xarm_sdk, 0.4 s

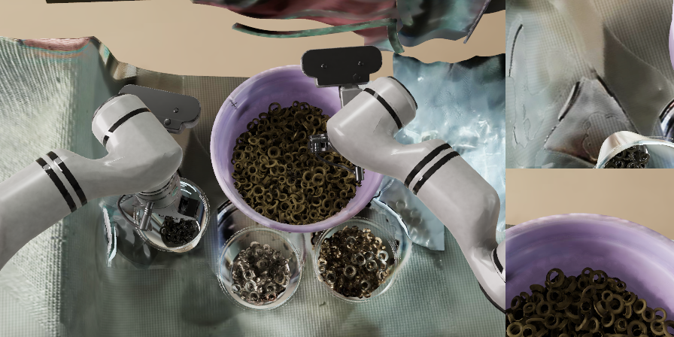R 448 -126 92, 24 0 -97, 5 -100 1, 32. L 347 120 117, 0 0 -100, -25 -97 0, 15. Camera 113 12 1063, 30 -1 -95, -4 -100 0
right.set_servo_cartesian([447.9, -125.6, 91.6, 179.2, -13.8, 3.3])
right.set_gripper_position(422)
left.set_servo_cartesian([347.3, 120.0, 116.7, -180.0, -0.1, -14.8])
left.set_gripper_position(201)

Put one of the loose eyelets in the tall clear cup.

right.set_servo_cartesian([459.1, -120.9, 60.1, 179.7, -13.9, 3.1])
right.set_gripper_position(434)
left.set_servo_cartesian([344.9, 119.4, 83.5, -180.1, 0.1, -14.8])
left.set_gripper_position(132)
